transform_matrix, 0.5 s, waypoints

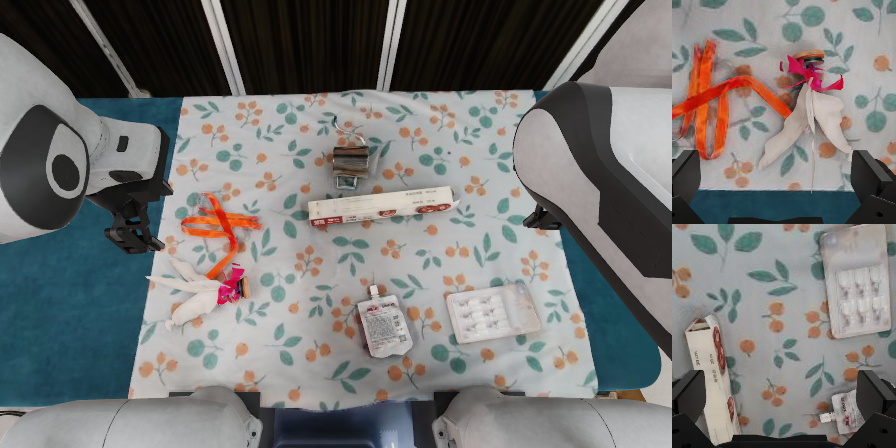R 332 -258 297, -1 1 -100, -100 1 1, 85. L 308 291 259, -4 -14 -99, -100 -2 4, 85. Camera 65 25 839, 37 0 -93, 0 -100 0
right matrix: -0.009 -1.000 -0.008 0.332 -1.000 0.009 0.013 -0.258 -0.013 0.008 -1.000 0.297; gripper: 0.085
left matrix: 0.028 -0.999 -0.038 0.308 -0.990 -0.022 -0.143 0.291 0.142 0.041 -0.989 0.259; gripper: 0.085

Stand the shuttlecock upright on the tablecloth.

left matrix: 0.067 -0.987 -0.148 0.265 -0.873 0.013 -0.487 0.380 0.482 0.162 -0.861 0.143; gripper: 0.041
